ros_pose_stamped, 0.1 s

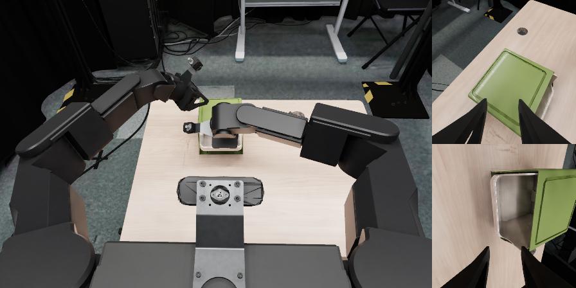R 512 2 156, 48 -1 -88, 88 0 48, 37. L 625 73 196, 41 -65 -64, -84 -54 0, 37. Camera -94 -10 846, 64 4 -77, 3 -100 -3
right_pose: {position: {x: 0.5118, y: 0.0018, z: 0.1557}, orientation: {x: 0.687, y: 0.683, z: 0.174, w: 0.179}}
right_gripper: {position: 0.0368}
left_pose: {position: {x: 0.6253, y: 0.0730, z: 0.1960}, orientation: {x: 0.795, y: -0.436, z: 0.370, w: 0.204}}
left_gripper: {position: 0.0371}

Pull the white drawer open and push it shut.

finished: true
